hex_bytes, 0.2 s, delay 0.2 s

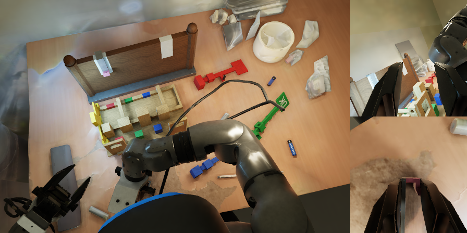R -101 675 35, -14 88 -45, -96 -1 28, 18. L -188 520 68, 69 -40 60, 72 39 -58, 34. Camera 687, 0 94 34, 100 0 0

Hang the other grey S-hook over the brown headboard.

7FB8736B274E912920FFF800800800800800800946
